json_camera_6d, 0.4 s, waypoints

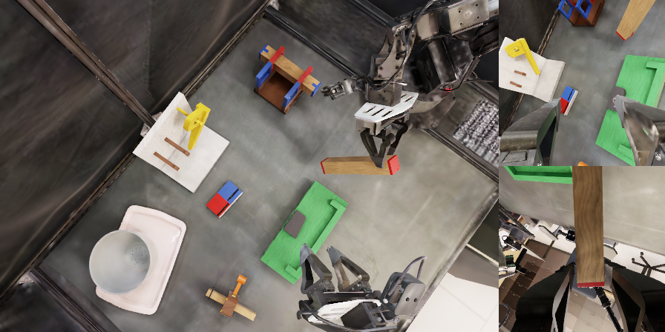R 251 -15 592, 10 86 50, 73 -40 55, 28. L 119 145 544, -24 -69 68, 83 22 51, 57. Camera 766, 0 -18 -98
{"right": {"position": [0.251, -0.015, 0.592], "rotation": [-0.673, -0.313, 0.670, 0.733, -0.400, 0.550], "gripper": 0.028}, "left": {"position": [0.119, 0.145, 0.544], "rotation": [0.508, -0.686, -0.520, 0.828, 0.224, 0.514], "gripper": 0.057}}

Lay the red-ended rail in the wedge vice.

{"right": {"position": [0.242, -0.009, 0.563], "rotation": [-0.626, -0.158, 0.764, 0.771, -0.276, 0.574], "gripper": 0.000}, "left": {"position": [0.184, 0.121, 0.531], "rotation": [0.483, -0.581, -0.655, 0.832, 0.073, 0.550], "gripper": 0.058}}
